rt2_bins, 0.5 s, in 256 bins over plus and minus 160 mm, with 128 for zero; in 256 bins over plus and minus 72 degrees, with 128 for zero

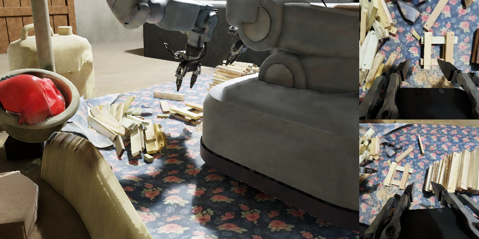R 308 -239 220, 51 13 -85, 26 -97 0, 45. L 328 8 147, 29 0 -96, 0 -100 0, 70. Camera -683 969 515, 69 -64 -34, -68 -74 0

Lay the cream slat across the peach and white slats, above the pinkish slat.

1 128 128 128 128 128 128 140 128 128 128 128 128 128 80
